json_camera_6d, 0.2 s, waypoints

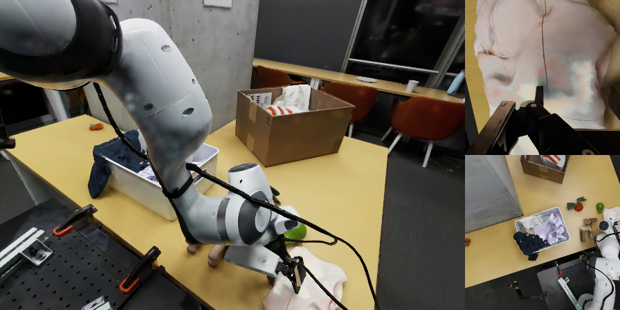R 135 339 591, 33 91 26, -74 8 66, 70. Camera 621, 6 -84 -54
{"arm": {"position": [0.135, 0.339, 0.591], "rotation": [-0.583, 0.410, -0.701, -0.744, 0.077, 0.664], "gripper": 0.070}}

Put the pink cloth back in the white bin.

{"arm": {"position": [0.133, 0.337, 0.589], "rotation": [-0.584, 0.408, -0.702, -0.743, 0.078, 0.664], "gripper": 0.066}}
